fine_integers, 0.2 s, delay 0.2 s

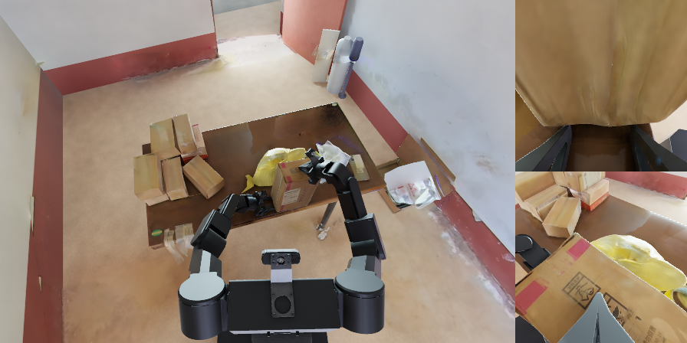R 539 -131 296, 51 66 -55, 78 -62 -2, 0. L 520 -14 12, 19 -89 -43, -98 -21 1, 54. Camera -107 49 1291, 54 0 -84, -3 -100 -2
53948,-13106,29625,-22027,-10510,-11798,0,52031,-1353,1188,17139,-13773,10793,5356

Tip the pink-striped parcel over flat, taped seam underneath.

55559,-18282,32409,-21277,-11556,-11535,0,51298,1761,1789,17102,-13834,10852,5412
